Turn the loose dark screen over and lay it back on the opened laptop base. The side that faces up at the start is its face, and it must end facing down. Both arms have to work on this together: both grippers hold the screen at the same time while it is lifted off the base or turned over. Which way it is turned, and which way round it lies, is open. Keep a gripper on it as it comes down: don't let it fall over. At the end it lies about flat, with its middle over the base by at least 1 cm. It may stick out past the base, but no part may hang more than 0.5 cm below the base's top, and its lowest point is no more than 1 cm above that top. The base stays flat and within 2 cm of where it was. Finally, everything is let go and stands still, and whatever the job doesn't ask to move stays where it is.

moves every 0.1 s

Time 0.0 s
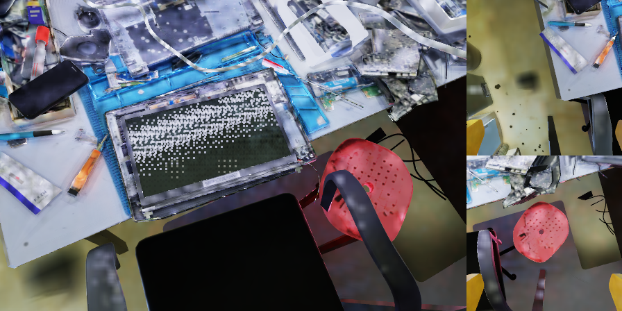C567 R626572307491589545598500519094 L408571261491588546598498522094

R486506496501502503500 L509505507501504499500
R473511493502503506500 L519510514501509498500
R463513489503506509500 L527512519502512497500
R474505489504507508500 L522507515502510497500
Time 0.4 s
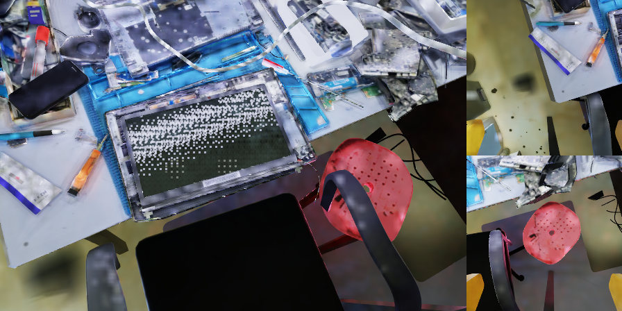C567 R619577306487588545598504520094 L412575265495589546599498515094

R474504489503509508500 L522508515502510496500
R471507490504509508500 L525509519503511495500
R464512488504509510500 L530513522503514495500
R477507490503509508500 L524510516502511495500
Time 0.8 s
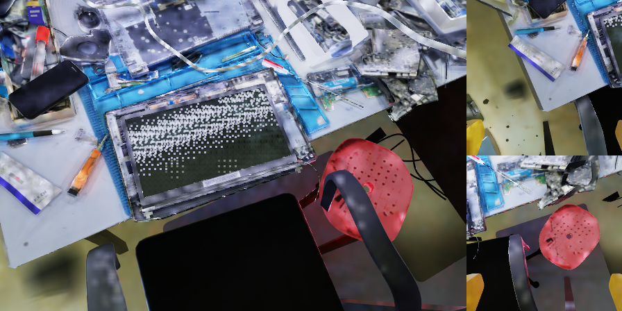C567 R607581303482586548598511517094 L419578270503588548600494504094

R478507491502510508500 L524510515501511495500
R473508492503510509500 L526510518502512496500
R466512489503510510500 L531513521502514495500
R478507492503510508500 L524510515502511496500
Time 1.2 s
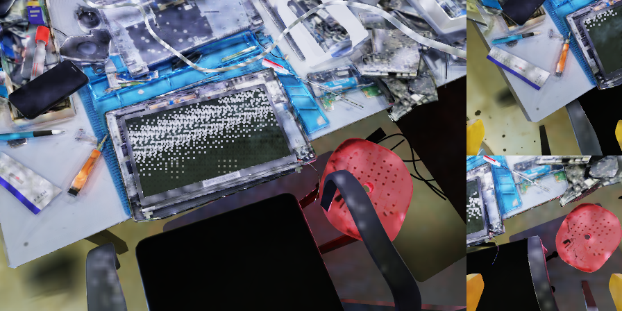C567 R595586299477583550597520512094 L428583276513587548599490491094

R479507493503511508500 L524510515502512496500
R474508493504511509500 L527510518503513496500
R468512491504510510500 L532514521502515495500
R480508494503510508500 L525511514501512495500
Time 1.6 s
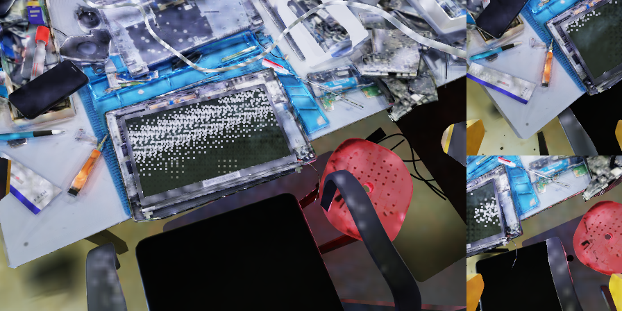C567 R585591296473580553596527508094 L435587282521585547597487479094

R481508494503511508500 L525511514501512495500
R475508495504511509500 L527510517503513495500
R468512492504510510500 L532514521502515495500
R479509495502509507500 L525512514501512496500
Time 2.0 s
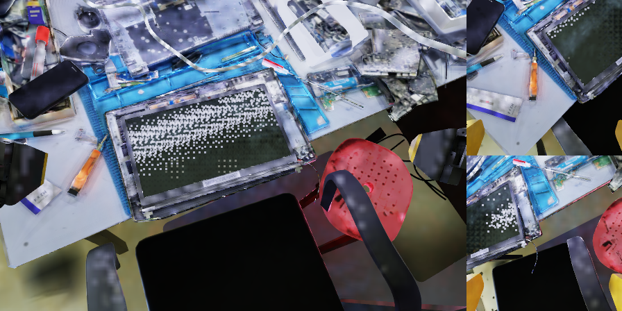C567 R576595294469576557593535505094 L441590287529584546594485469094

R480512496502510506500 L526511514501513496500
R474512497503510508500 L528510517503514495500
R468517494504510509500 L532513521503516495500
R479514496502509506500 L526509515502512495500
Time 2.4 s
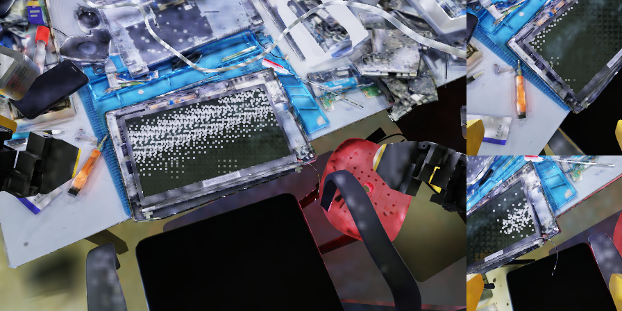C567 R564601291466572560590543500094 L449597293538583542588482457094

R480513496502510506500 L526508515502513495500
R475511497504510508500 L528506519504514495500
R468516495504509509500 L533508523504516495500
R480514497503508506500 L526501519505512495500
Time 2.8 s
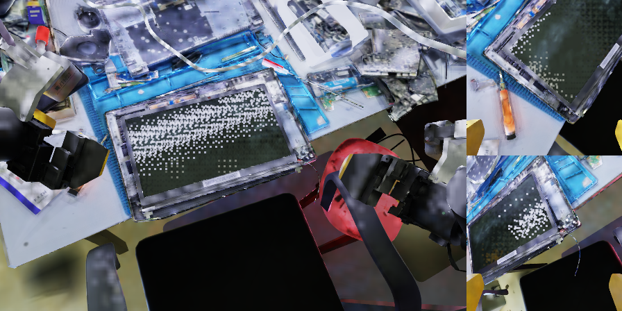C567 R554606289463568564586550496094 L456604297545582535582478448094

R480513497503509506500 L527497521506513495500
R475512496504509508500 L529496524507514494500
R468516494504509508500 L534502527507516494500
R479513496503508505500 L527501520506513494500
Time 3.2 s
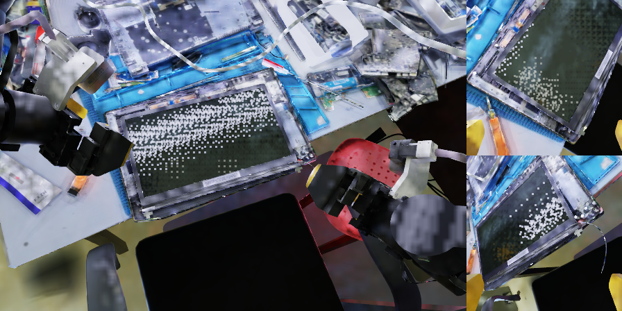C567 R544612286462564567583556493094 L464608303552580531575476438094

R479512497503508506500 L526500520506513494500
R472508498504508510500 L528498523507514494500
R465512495504508510500 L534501527507516493500
R474507497504507508500 L528500520505513494500
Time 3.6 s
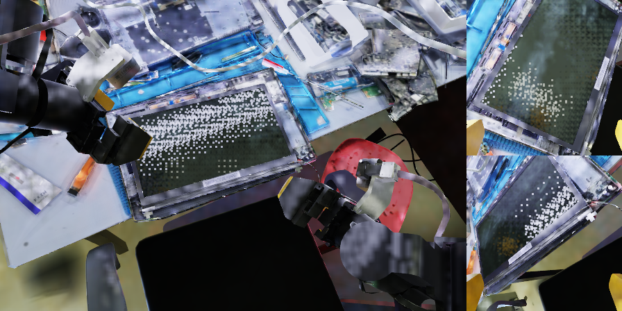C567 R537619285462561569579560490094 L470612308557578527567475430094

R471502498504508510500 L528501520506513494500
R465498499505508512500 L529500523507513494500
R460502497505508512500 L532502525506515493500
R470502497505507509500 L527502519505513494500
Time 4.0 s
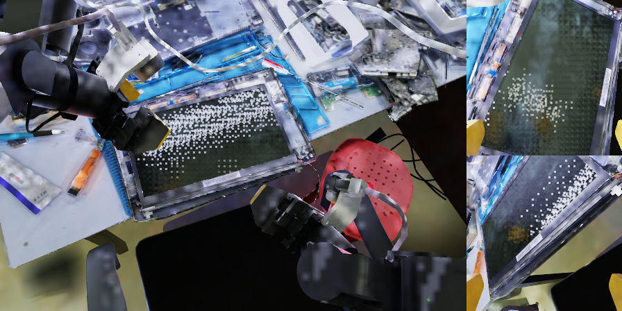C567 R528625283461557573574566488094 L477616315563575522558474423094

R474499498504507509500 L524501515504512494500
R475495500504506510500 L522498513504510495500
R475495499504506510500 L522497514505510495500
R478496499504505508500 L519498510504509495500
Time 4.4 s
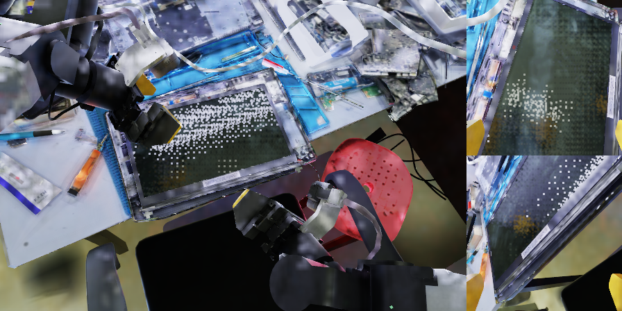C567 R520629282461553575569571486094 L482620319567573517550474417094

R481495499504504507500 L517497509503508495500
R483493499504504506500 L515496508503507496500
R484492499503504506500 L514495507503506496500
R484492499503503506500 L514495506503506496500
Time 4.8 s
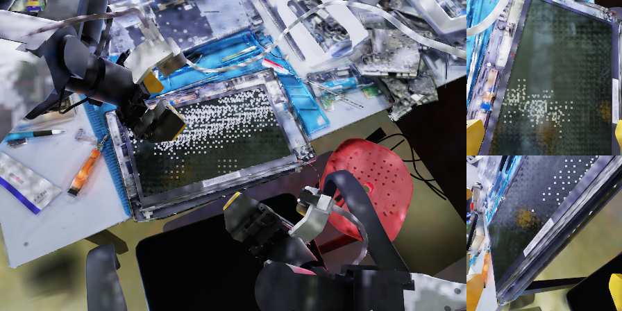C567 R517631282462551577567573485094 L484621321568572515546474415094

R485492499503503506500 L514496506503506496500
R485493499503503505500 L514496506503506496500
R487492499503503505500 L512496505502505496500
R489491499502502505500 L510495503502504496500
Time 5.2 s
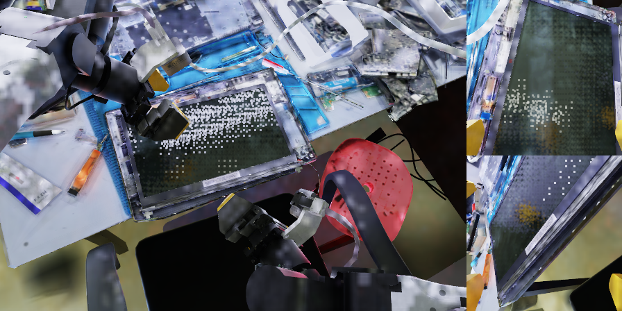C567 R515632281462550578566574485094 L486622322569571513543474414094

R491489499502502504500 L509493502502503497500
R491489499502502504500 L509493502502503497500
R491489499502502504500 L508493502502503497500
R492490499502501503500 L508493502502503497500
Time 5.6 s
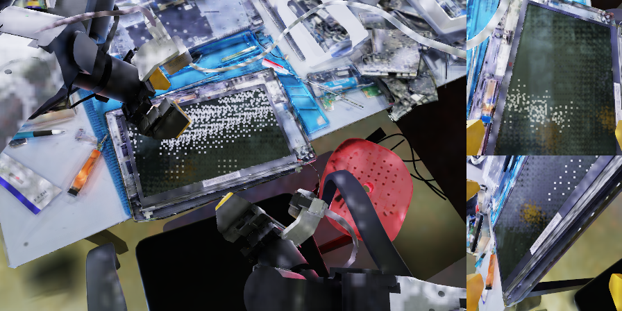C567 R514631281461549578564575485094 L487621323570570513542474413094

R495493500502501502500 L507495501501502497500
R498496500 L505497500
R499498500 L502499500
hold
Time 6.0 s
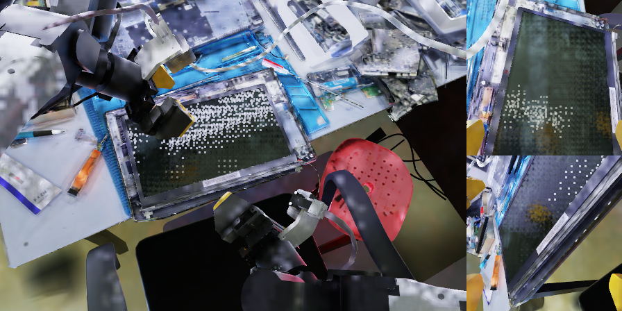C567 R513629281461547579563576485094 L488620323572569512540474412094

hold
hold
hold
R498506503502502507460 L505505506
R497512505504503515460 L510511510
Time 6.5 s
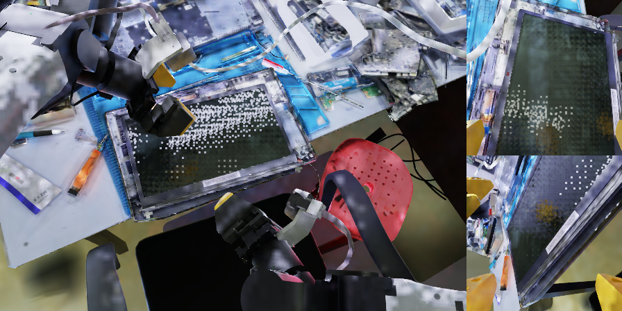C567 R511628282459544580559580486074 L488620323572568512540474412094

R503522506505505516478 L514518511
R512533506505506511500 L515521511
R513534507505506510500 L513521511
R512530507505506512500 L511520512
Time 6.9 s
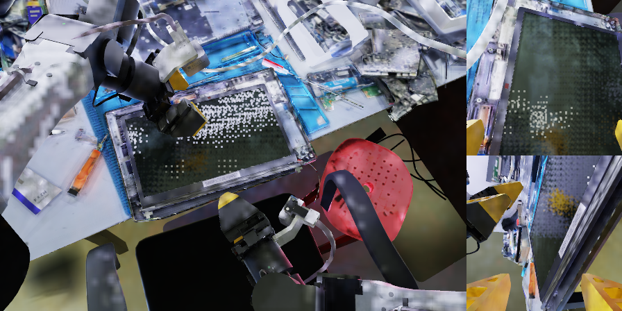C567 R508631284454526585533594489053 L494627326572568511538474411094

R513524505504504504500 L506513508
R513523505504504502500 L504514507
R510518505504504504500 L503513507
R509519505504503504500 L503515506
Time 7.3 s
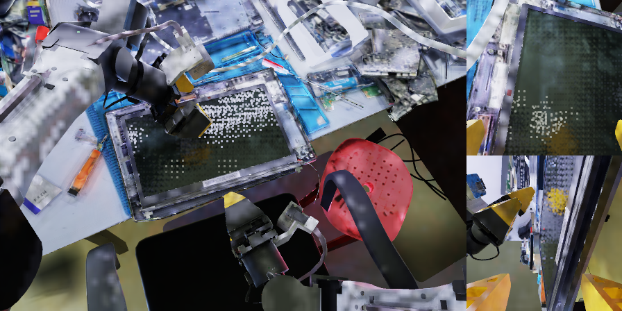C567 R509636285456514589515599492053 L496632329573568511538474411094

R508517504503502500500 L502512504
R506512504502501500500 L501511503500498502500
R504507505503501501500 L500511503500498502500
R503507505503502502500 L500512502499498502500
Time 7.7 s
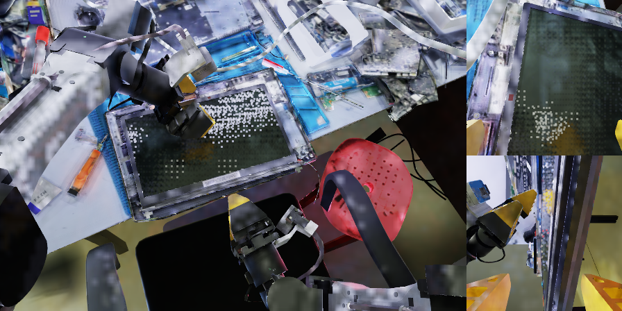C567 R510639286457509590508600494053 L497634329573567512537475411094

R502509506503502502500 L500516501498498503500
R502508506503502502500 L500517501498498502500
R501507506502501502500 L500515502499498502500
R502506505 L499510502500497502500
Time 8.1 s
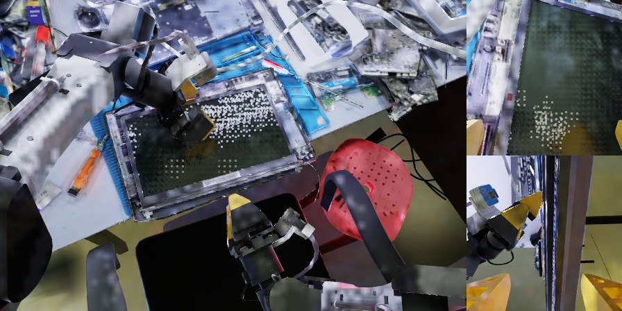C567 R510641286458504591502600496053 L497637329573567511537474411094

R502503504 L498508501499497502500
R501501504 L497509498498497503500
R501501504 L497509497497498503500
R501501504 L497509497497498503500
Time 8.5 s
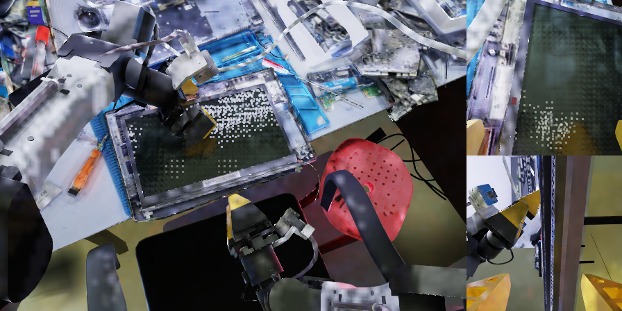C567 R510641287459504591502600497053 L498637331573567513538476411094

R501501502 L497509497497498503500
R501501502 L497508497497498502500
R501502502 L498507497497499502500
R501502502 L499504498
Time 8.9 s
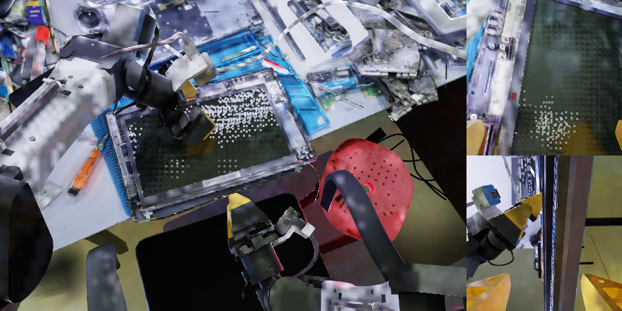C567 R510641287459504591503600497053 L497638330572568512539475411094

L499503499
L499503499
L499502499
L499502500
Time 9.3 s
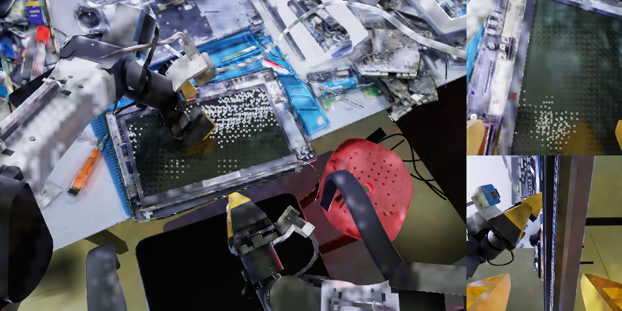C567 R510641287459504591503600497053 L497638330572568512539475411094

R501502499 L499502500
L499502500
L499502500
R501502500 L499502500
R501501500
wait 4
L500500499
L501497498
L507498492
L513498487
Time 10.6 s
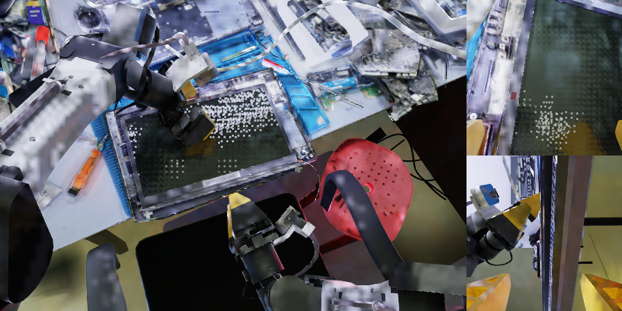C567 R510641287458504591504600497053 L497638330572569513539475411094

L519499480
L525499475
L526498469496501498500
L526498464495502497500
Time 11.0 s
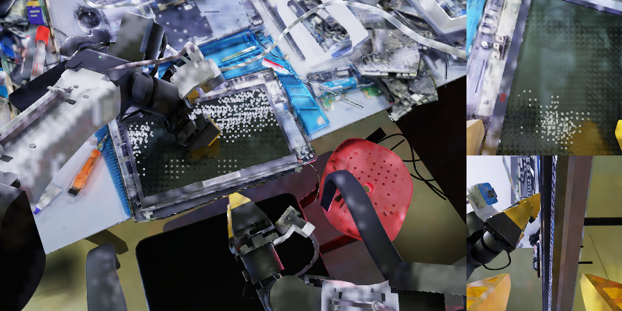C567 R510641287458504591504600497053 L499639328569570517543480412094

L525498461495503497500
L525497460494503496500
L527496455493504495500
L528496454492505494500
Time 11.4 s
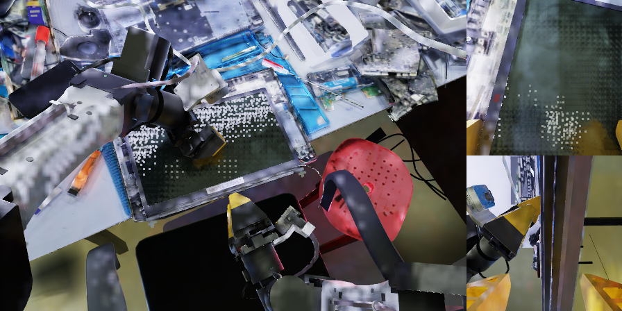C567 R510641287458504591504600497053 L500639324567571522545484412094

L528496452492506494500
L529495451492506494500
L527495457492506493500
L525495464491506493500
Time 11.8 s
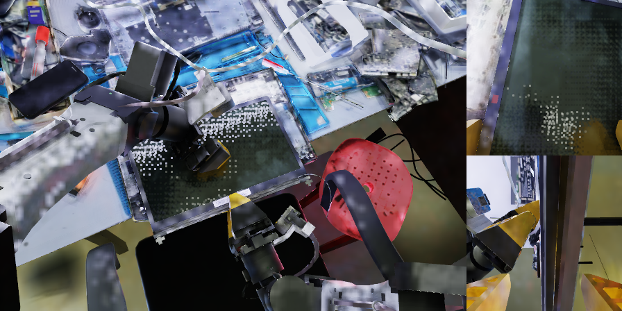C567 R510641287458504591504600497053 L502639318566572522547484413094

L513493479492507493500
L504490489492507493500
L504490492493507492500
L503469496497506491500
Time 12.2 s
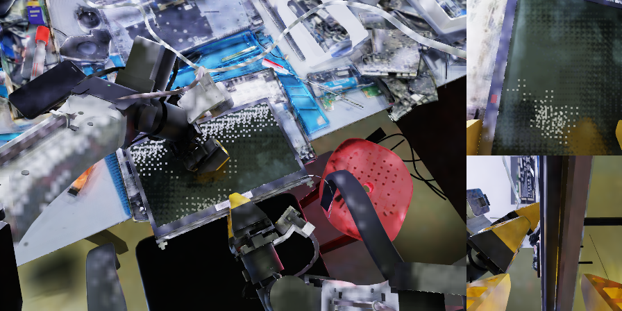C567 R510641287458504591504600497053 L502639316566573516545478413094

L500447496499505492500
L502449497502505493500
L507453503507505491500
L509457505509505491500
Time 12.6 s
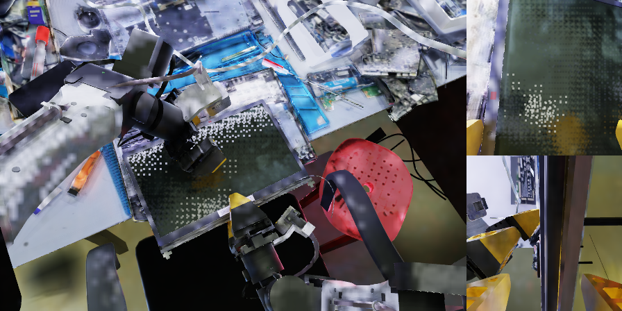C567 R510641287458504591504600497053 L500637313565576509545472415094

L509458505509504490500
L509458505509504490500
L509459505508504491500
L509460504508504491500
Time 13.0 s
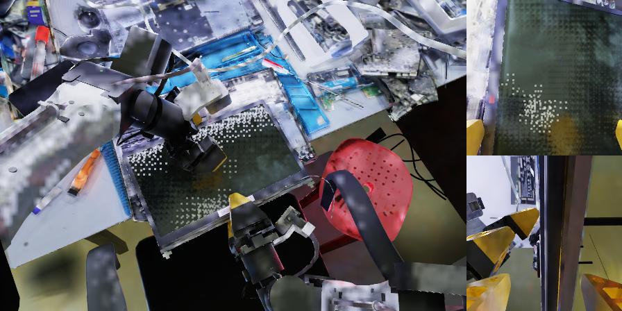C567 R510641287458504591504600497053 L501633313568573509542471414094

L507465505508503493500
L503479504506502497500
L500495503
L498506501
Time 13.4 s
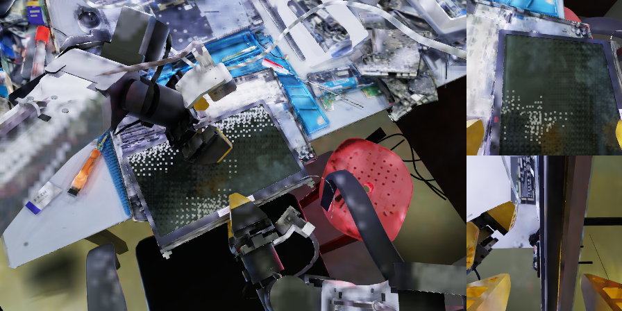C567 R510641287458504591503600497052 L503624314572568512538475411094

L498508501
L498508501
L498508501
L498507501
L498507501
L498507500
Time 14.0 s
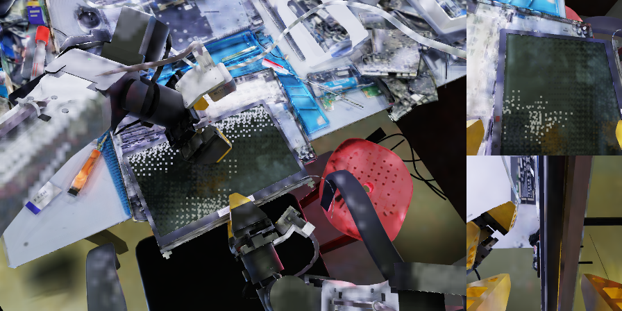C567 R510641287458504591503600497052 L503624315572568512539475411094

L499506500
L499506500
L499506499
L500505499
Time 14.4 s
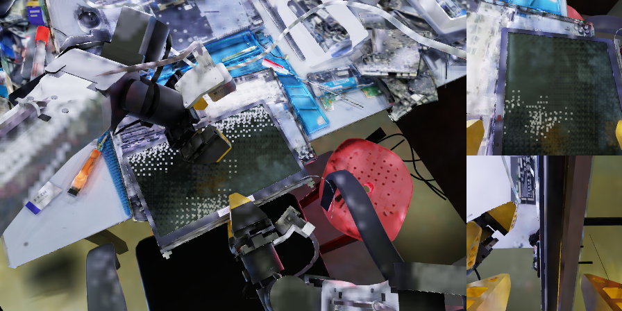C567 R510641287458504591503600497052 L503625315571569513539476411094

R501500500501499500460 L494491502497497498500
R501500501500497500460 L489477504496495496500
R501500501500496500469 L485465506496493495500
R500499501501497500487 L484456509496489490500
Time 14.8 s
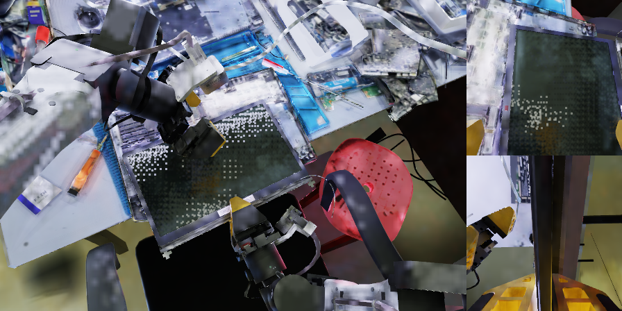C567 R511642287457504590502600497009 L500623316571569513542473413094

R499499501501498499492 L485449509494486486500
R499499501501498498492 L487446506493484483500
R499500501501498498492 L488443504493483480500
L489450498490484479500
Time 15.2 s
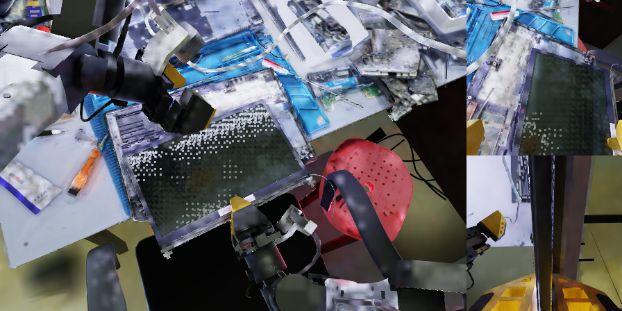C567 R511641287456503590502600497009 L494611322577559524552463423094

L489460493486485479500
R500485499500496499492 L491471490485487481500
R502470498500494499492 L492475488485489482500
R503459496501493499492 L494475488487491483500
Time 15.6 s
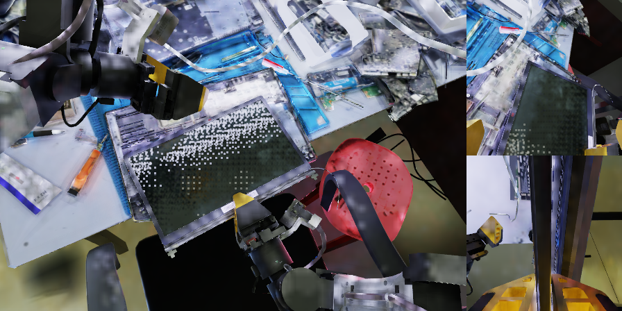C567 R512640289454505589504600496008 L491606322582550529555449434094

R507453492502488501493 L493472486486492482500
R509446489502483504493 L491471485485491480500
R502450490502485506493 L493475485488494484500
R501444489502483509493 L493477482486495483500
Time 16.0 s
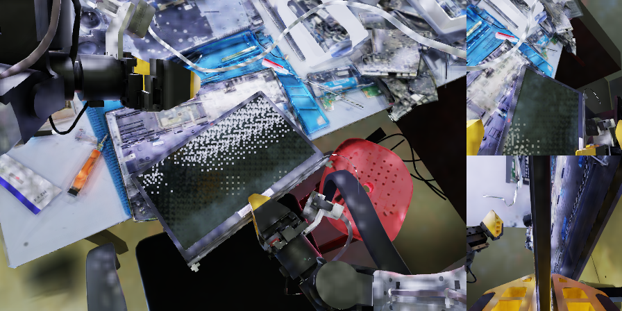C567 R518634286441512580515599496008 L489601322586539533551433446094

R505438487501480512493 L494477479486495482500
R503440490501485513493 L494480481487496485500
R505436491501484515493 L494480477485497484500
R509435488501481515493 L494479475485498482500
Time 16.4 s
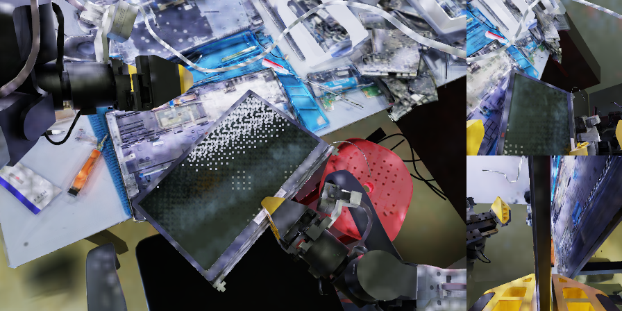C567 R523627283427515566517599496008 L487598319589529534543422455094

R507443490501485514493 L494482477487499485500
R507438490502484516493 L494483472484500485500
R510437487502481515493 L495483467483501483500
R516435485502477514493 L496484459480503481500
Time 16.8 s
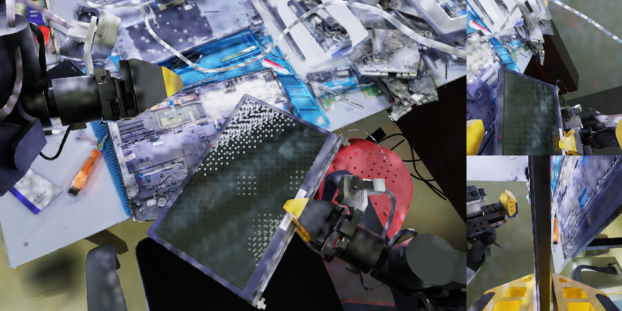C567 R530620280416517551517598495008 L486596313592518533531412464094

R515430484503475516493 L497485454478505480500
R511429483503473517493 L499489449475508482500
R508432480503471516493 L501492445473510483500
R502442482504478515493 L501493458479509488500
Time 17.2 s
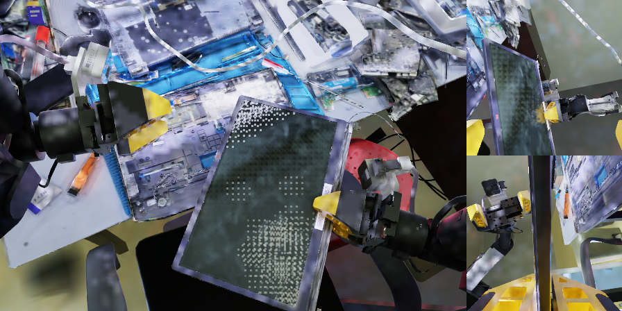C567 R537610278406515531514599494008 L485594300596507526512403478094

R499445482505479514493 L504495458480510491500
R498448485505480512493 L506496458483511493500
R499447490505481512493 L507496456485511493500
R496445494507487514493 L505495468489509495500
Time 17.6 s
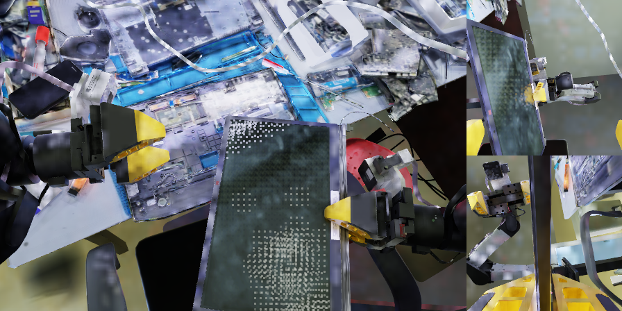C567 R540609274402516513515598491008 L486594291598502518504401490094

R492444496508491515493 L509497472489509497500
R490445498509495515493 L512497473492509498500
R490447502509498514493 L513497473494510498500
R490448505509500514493 L511497475495509499500
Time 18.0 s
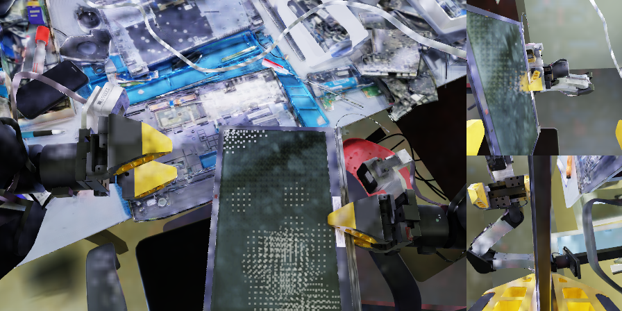C567 R540607272401515507514599492008 L489594286599501511501400496094

R490448506509500514493 L509498478495507499500
R491454506508500513493 L508499479496507499500
R494467504505500509493 L507498480496506499500
R497486502501500504493 L507499481496506500500
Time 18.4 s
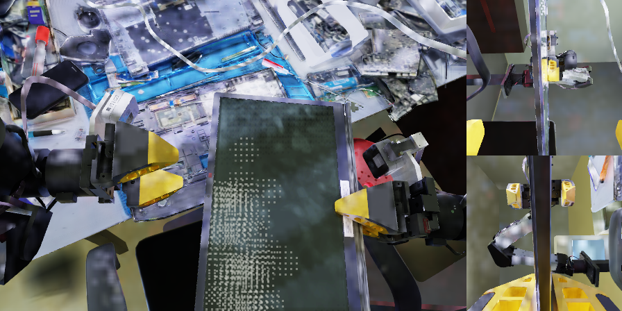C567 R537595273400502507502600500008 L491594283600500506500400498094

L507500481496506500500
R499503501 L506499484497505500500
R499502501 L504499486497504500500
R499502501 L503499488498503500500
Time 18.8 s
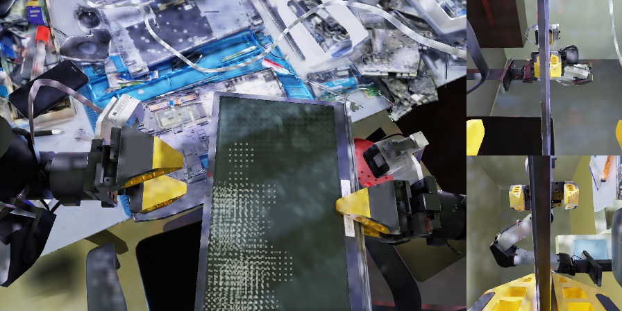C567 R537595273400502507502600499008 L492594281600500504500400500094

R500502502 L502498488498503500500
R500502502 L502499489
R499502501 L502499489
R499502501 L502497491
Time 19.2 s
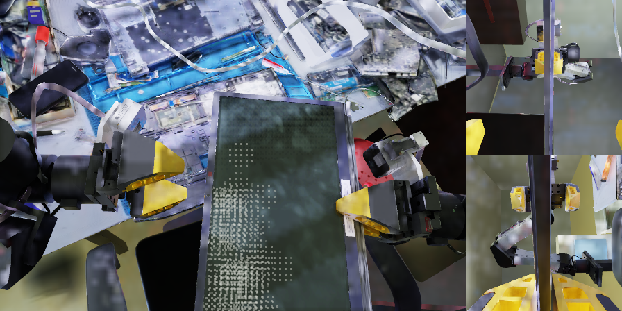C567 R537595273400502507502600499008 L492595280600500502500400502094

R500502501 L501496494
R500502501 L500497496
R500502501
hold
